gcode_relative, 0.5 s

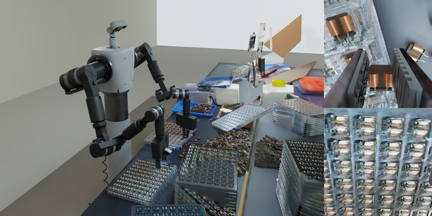R 490 -439 97, 4 -1 -100, 0 -100 1, 80. L 499 0 54, 0 0 -100, 92 -38 0, 18. Camera 945 -1677 874, -32 88 -34, 94 34 0

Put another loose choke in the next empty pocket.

T2 G91 G1 X-19.8 Y-14.8 Z-0.9 A-0.3 B-0.1 C14.8 S12.8
